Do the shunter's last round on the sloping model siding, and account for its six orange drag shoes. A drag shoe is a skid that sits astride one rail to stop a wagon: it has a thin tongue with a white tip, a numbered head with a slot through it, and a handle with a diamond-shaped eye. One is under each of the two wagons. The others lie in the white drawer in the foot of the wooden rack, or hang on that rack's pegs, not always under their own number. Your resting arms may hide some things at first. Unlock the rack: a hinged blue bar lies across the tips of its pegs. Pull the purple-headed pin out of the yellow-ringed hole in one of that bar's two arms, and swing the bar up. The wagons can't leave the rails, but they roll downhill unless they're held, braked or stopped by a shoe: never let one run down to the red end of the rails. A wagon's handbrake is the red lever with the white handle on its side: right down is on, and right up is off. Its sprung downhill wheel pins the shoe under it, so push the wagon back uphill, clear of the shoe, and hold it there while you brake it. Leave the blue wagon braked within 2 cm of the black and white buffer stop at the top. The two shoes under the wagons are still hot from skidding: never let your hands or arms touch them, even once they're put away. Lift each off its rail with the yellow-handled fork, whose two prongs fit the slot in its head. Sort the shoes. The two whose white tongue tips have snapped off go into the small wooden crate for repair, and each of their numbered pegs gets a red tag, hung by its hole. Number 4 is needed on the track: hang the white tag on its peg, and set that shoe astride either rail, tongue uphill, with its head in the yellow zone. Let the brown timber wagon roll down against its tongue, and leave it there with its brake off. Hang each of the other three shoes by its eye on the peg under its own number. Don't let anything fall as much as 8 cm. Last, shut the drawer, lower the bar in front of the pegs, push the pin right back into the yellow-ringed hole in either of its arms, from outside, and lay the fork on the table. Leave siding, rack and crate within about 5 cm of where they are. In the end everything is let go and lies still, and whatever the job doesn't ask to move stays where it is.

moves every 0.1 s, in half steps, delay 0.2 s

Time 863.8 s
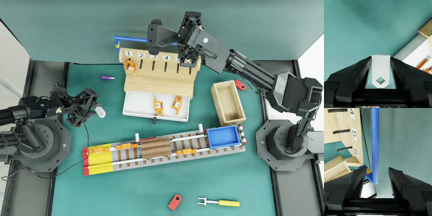C571 R523676366512588547510452587034 L446745338547584527546450574027

L558476511494474464490
L561476511494472464490
L565472514493472462490
L569468516494472464490
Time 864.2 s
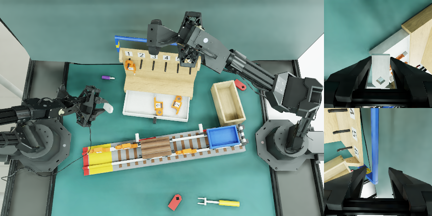C571 R523676366512588547510452587034 L454742340558574533521447582027

L573462518496470463490
L575462519497468464490
L575460519495466465490
L575460519496464467490
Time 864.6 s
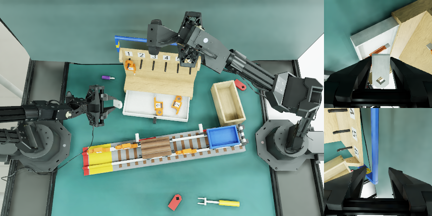C571 R523676366512588547510452587034 L464738342565563542495449586027

L573460518497462469490
L572462517498462471490
L570460518500462469490
L566462515498460471490
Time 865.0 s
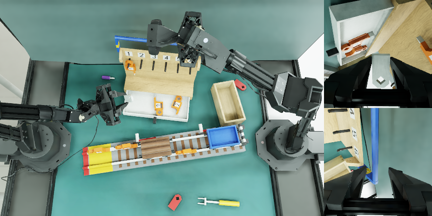C571 R523676366512588547510452587034 L475734345564554555467455583027

L565462514498460471490
L562464513498460473490
L560464512498460473490
L558462511498458473490
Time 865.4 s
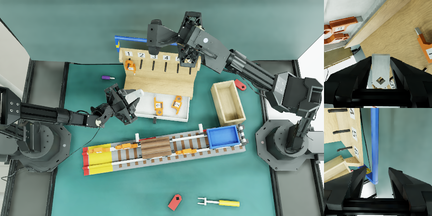C571 R523676366512588547510452587034 L484729349555545571439464570027

L556464510498458473490
L552466508496460474490
L549466507495460473490
L549464507493460474490
